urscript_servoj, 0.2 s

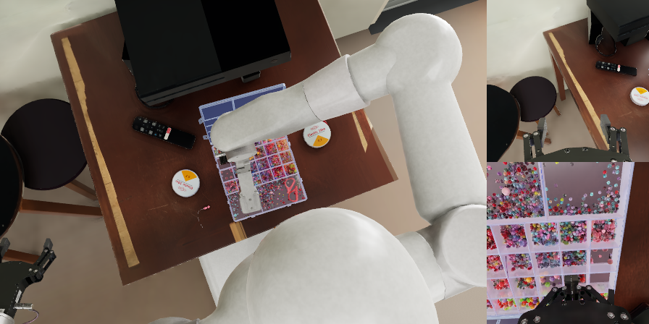R joints 88 10 -122 -95 -4 1 58, 313 6 14, 0 0 -100, 8 100 0, 0. L joints 52 32 -77 -126 -31 44 -69, 256 433 284, 75 -30 -59, -37 -93 -1, 71. Camera 132 61 1108, 15 -6 -99, -36 -93 0
servoj([1.5335, 0.1760, -2.1236, -1.6494, -0.0780, 0.0208, 1.0073]) # right
rq_move(255) # right
servoj([0.9006, 0.5536, -1.3478, -2.1912, -0.5350, 0.7757, -1.2002]) # left
rq_move(0) # left

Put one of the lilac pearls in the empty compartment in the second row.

servoj([1.5278, 0.1697, -2.1251, -1.6517, -0.0789, 0.0295, 1.0072]) # right
